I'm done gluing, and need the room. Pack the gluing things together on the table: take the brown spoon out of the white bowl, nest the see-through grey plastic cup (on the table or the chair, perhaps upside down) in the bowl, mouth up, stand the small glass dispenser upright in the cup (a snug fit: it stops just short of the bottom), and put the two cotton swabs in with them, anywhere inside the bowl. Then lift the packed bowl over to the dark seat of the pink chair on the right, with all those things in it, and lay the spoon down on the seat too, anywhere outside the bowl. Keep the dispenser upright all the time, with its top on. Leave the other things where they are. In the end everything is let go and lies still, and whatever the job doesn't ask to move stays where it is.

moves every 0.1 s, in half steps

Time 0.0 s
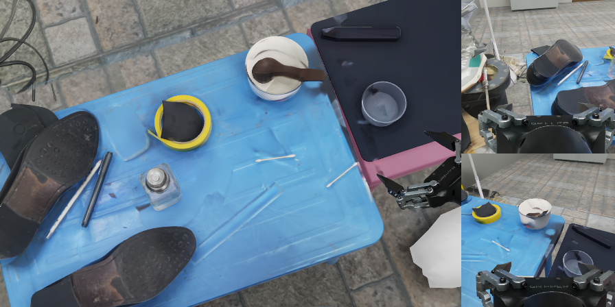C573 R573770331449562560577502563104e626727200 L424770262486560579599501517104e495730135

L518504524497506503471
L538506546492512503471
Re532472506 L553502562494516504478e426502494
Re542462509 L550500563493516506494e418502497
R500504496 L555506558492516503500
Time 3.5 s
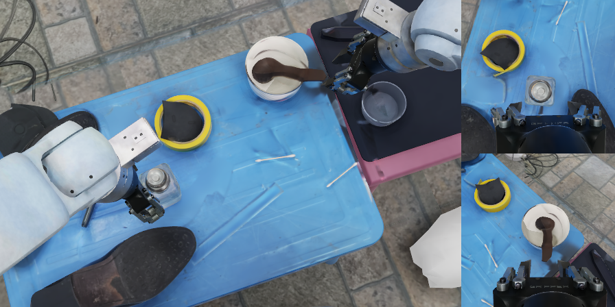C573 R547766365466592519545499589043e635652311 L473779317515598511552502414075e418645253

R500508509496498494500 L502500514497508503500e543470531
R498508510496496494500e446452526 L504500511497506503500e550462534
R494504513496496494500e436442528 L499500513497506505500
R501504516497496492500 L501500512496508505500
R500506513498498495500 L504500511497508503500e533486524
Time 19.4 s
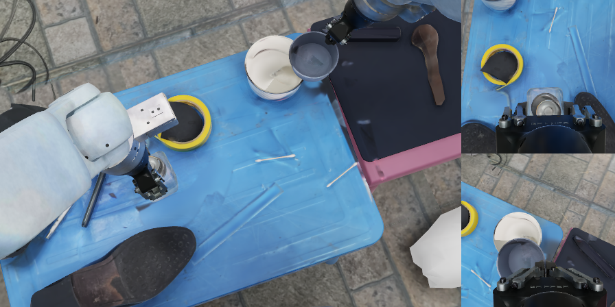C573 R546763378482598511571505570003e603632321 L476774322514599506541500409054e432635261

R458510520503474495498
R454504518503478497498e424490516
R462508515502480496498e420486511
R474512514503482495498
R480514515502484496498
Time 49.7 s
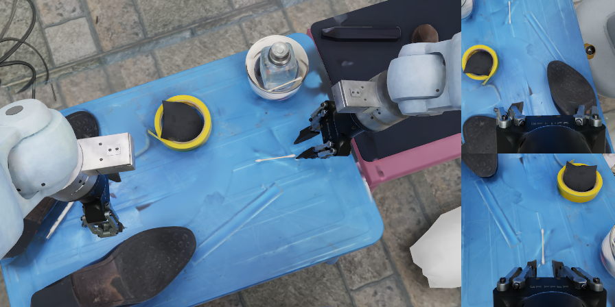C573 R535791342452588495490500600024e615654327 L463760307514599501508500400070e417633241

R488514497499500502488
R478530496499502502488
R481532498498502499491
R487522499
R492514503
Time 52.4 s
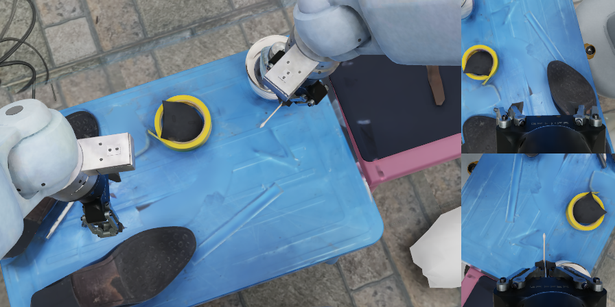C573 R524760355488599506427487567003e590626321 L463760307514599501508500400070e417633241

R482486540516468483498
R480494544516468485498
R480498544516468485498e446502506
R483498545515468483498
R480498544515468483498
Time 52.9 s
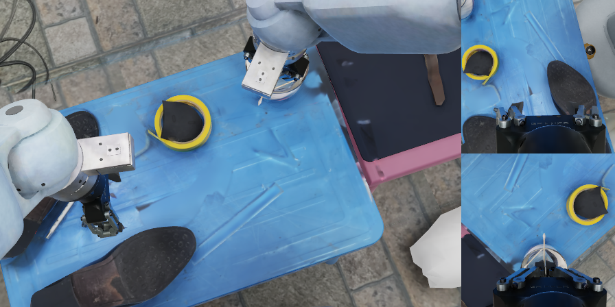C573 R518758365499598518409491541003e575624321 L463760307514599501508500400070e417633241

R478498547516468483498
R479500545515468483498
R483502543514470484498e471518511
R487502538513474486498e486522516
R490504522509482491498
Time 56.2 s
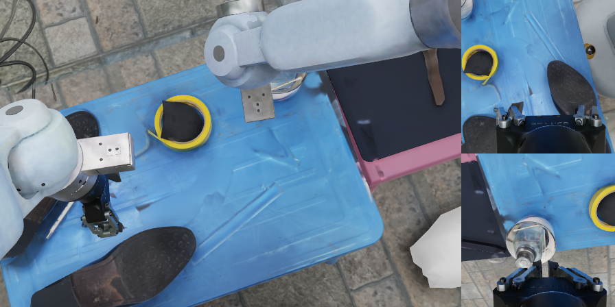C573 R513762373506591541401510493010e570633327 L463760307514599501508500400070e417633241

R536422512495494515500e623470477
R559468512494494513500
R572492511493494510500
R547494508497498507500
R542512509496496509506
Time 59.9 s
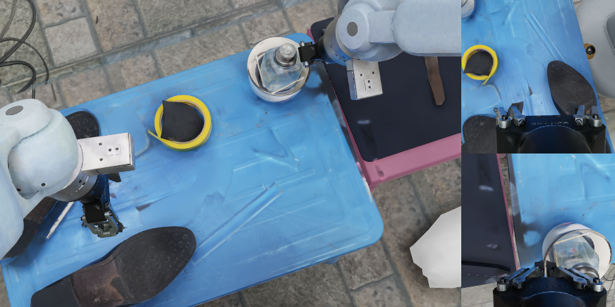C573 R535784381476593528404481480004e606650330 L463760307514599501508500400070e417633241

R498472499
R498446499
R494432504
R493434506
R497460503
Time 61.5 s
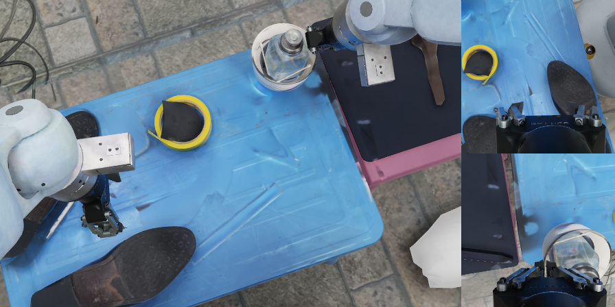C573 R538769381476593528404481480004e613644324 L463760307514599501508500400070e417633241

R546480501
R545490499
R557494496
R575498500
R547496499
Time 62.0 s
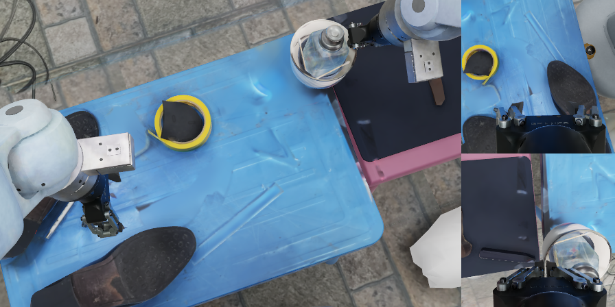C573 R553767381476593528404481480004e626645316 L463760307514599501508500400070e417633241

R547498499
R558498498
R575502500
R547498499
R547502502
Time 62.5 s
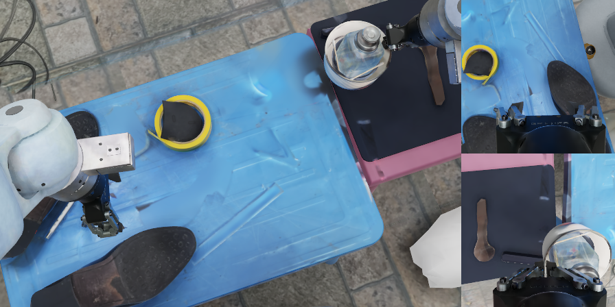C573 R567767381476593528404481480004e637649308 L463760307514599501508500400070e417633241

R560506504
R576514502
R547506504
R533524504e495490502
R532546502e487492514
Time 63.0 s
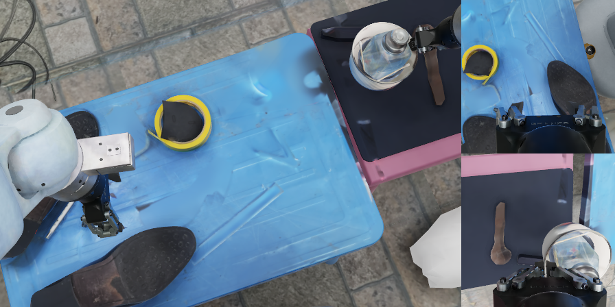C573 R578771381475593528404480480004e643653303 L463760307514599501508500400070e417633241

R552564498
R534544498
R522546499
R516558503e486518526
R521560498e484516526
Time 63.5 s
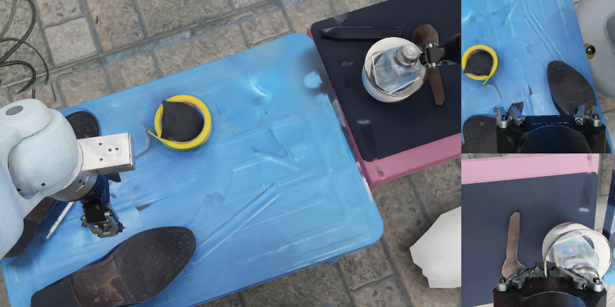C573 R585784381475593528404480480004e642657306 L463760307514599501508500400070e417633241

R514546498
R502536505
R500528504
R502520501
R501508503500498500514
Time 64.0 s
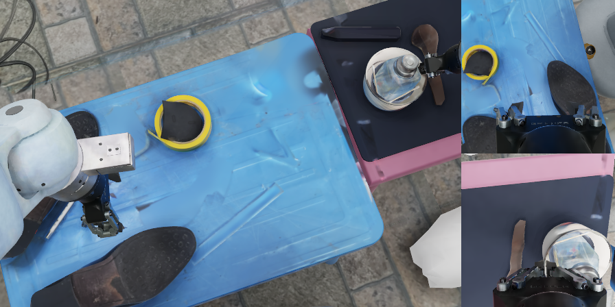C573 R587793380476593528404481480005e639659310 L463760307514599501508500400070e417633241

R499502502500498500512
R502500501499498497509
R503504497
R503504497
R504506495
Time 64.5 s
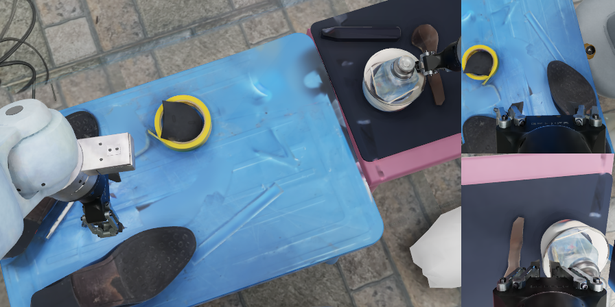C573 R586793381475593528404481479015e638659311 L463760307514599501508500400070e417633241

R503504497
R508482493
R512460488
R514436489
R517420488
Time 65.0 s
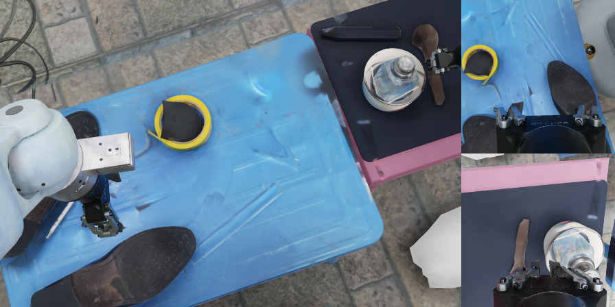C573 R590784379477593527404482480015e643656304 L463760307514599501508500400070e417633241

R519412498
R520414500
R519432502
R516450499e472434489
R507476494e477458498
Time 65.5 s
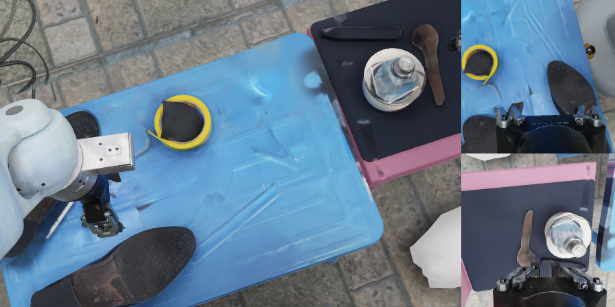C573 R594766379476593528404481479015e641642297 L463760307514599501508500400070e417633241

R503494497
R499506493
R498504495
R498502495
R498502495
R497502497
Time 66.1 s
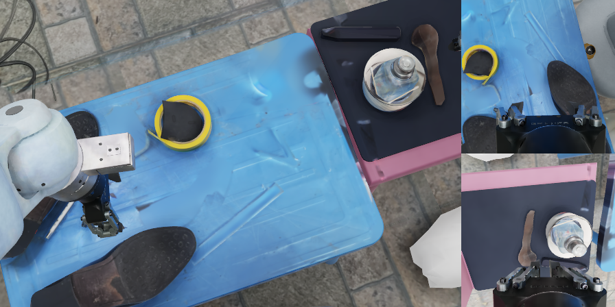C573 R594766379476593527404482479015e640640297 L463760307514599501508500400070e417633241

hold
hold
hold
hold
hold
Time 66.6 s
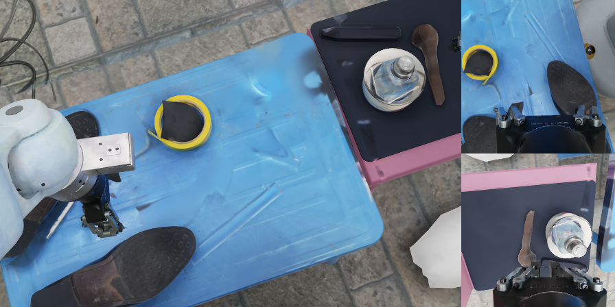C573 R594766379476593527404482479015e640640297 L463760307514599501508500400070e417633241

hold
hold
hold
hold
hold
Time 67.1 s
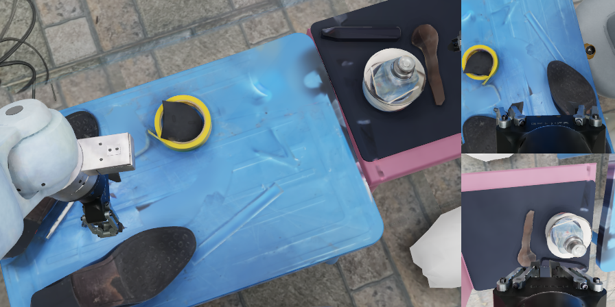C573 R594766379476593527404482479015e640640297 L463760307514599501508500400070e417633241

hold
hold
hold
hold
hold
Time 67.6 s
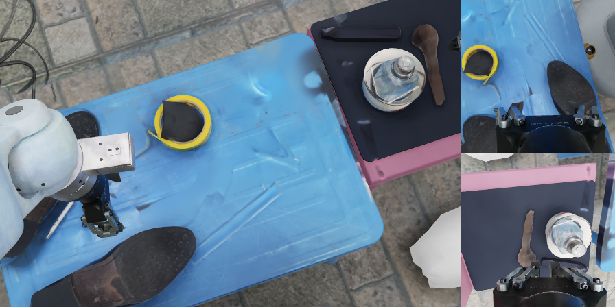C573 R594766379476593527404482479015e640640297 L463760307514599501508500400070e417633241

done
